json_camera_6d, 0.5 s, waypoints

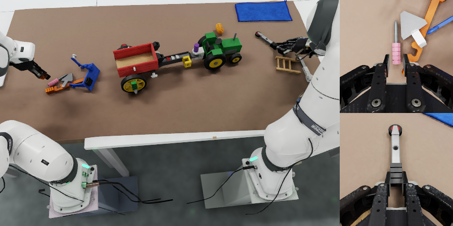R 541 -338 1169, -50 -24 84, 77 -57 29, 21. L -546 -167 1014, 17 27 95, 71 64 -31, 26. Camera 914, 0 -44 -90
{"right": {"position": [0.541, -0.338, 1.169], "rotation": [-0.410, -0.785, -0.464, 0.766, -0.573, 0.292], "gripper": 0.021}, "left": {"position": [-0.546, -0.167, 1.014], "rotation": [0.688, -0.721, 0.087, 0.706, 0.637, -0.309], "gripper": 0.026}}

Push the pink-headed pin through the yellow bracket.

{"right": {"position": [0.540, -0.341, 1.161], "rotation": [-0.411, -0.784, -0.465, 0.765, -0.574, 0.291], "gripper": 0.000}, "left": {"position": [-0.546, -0.167, 1.014], "rotation": [0.688, -0.721, 0.085, 0.706, 0.637, -0.310], "gripper": 0.027}}
